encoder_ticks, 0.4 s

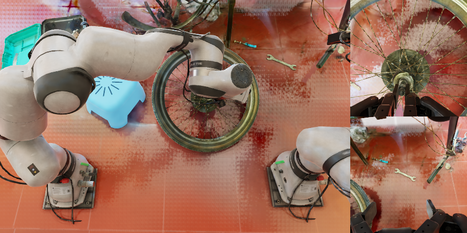R joints -3 -65 -10 -162 -6 127 -6, 350 -544 408, 50 -1 -86, -2 -100 0, 89. L joints -49 30 -27 -100 40 120 -30, 280 -124 175, 34 10 -93, -85 -40 -35, 15. Camera -198 22 1067, 39 0 -92, -1 -100 -1
2018,1310,1936,208,1978,3495,1975,89,1494,2384,1742,913,2502,3412,1703,15

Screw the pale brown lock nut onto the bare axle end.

2018,1310,1936,208,1978,3495,1975,89,1544,2400,1684,914,2534,3399,2146,0
